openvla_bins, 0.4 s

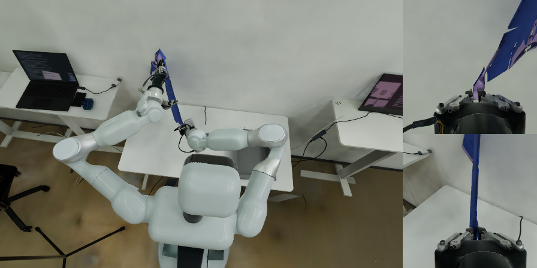R -111 -53 1330, -32 -29 90, 91 -36 21, 11. L -193 -359 1079, 6 -89 45, -80 22 56, 10. Camera 1466, 2 -47 -88

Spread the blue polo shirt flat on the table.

138 123 127 131 134 119 0 125 126 132 119 136 124 0
